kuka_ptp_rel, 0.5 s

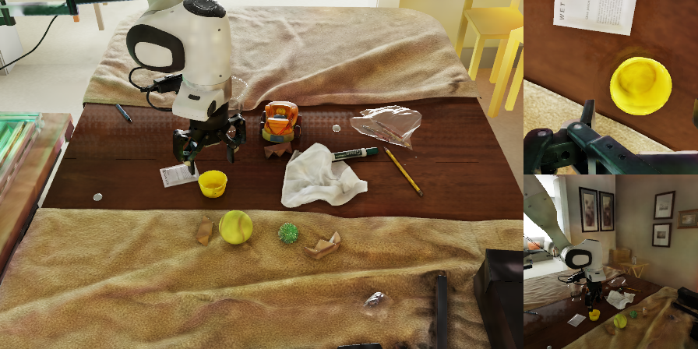R joints 41 25 -33 -132 24 149 50, 514 45 75, -2 -2 -100, 87 49 -3, 82. Camera 661 -840 834, -4 75 -66, 100 5 0

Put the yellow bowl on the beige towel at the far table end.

PTP_REL {A1 0.60, A2 0.00, A3 -0.39, A4 -0.20, A5 -0.10, A6 0.39, A7 0.42}
GRIP(82.5)
